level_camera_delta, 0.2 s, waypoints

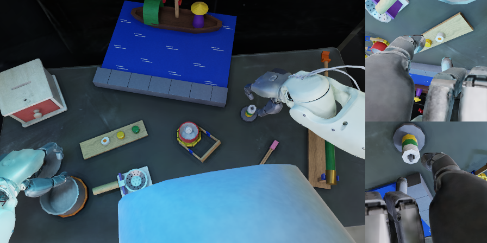R 222 704 330, 0 100 0, 29 0 -96, 35, tips -44 -74 199, -40 -115 198, -20 -77 98, -1 -80 91, 17 -86 81. L -307 641 127, 23 97 10, -40 0 92, 35, tips -48 76 197, -46 119 197, -20 75 101, 0 78 94, 18 84 83. Camera 791, 0 93 36, 100 0 0

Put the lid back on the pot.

R500500500500500500502t500500500i500501500m500500500 L487488505498500502503t500500500i500500500
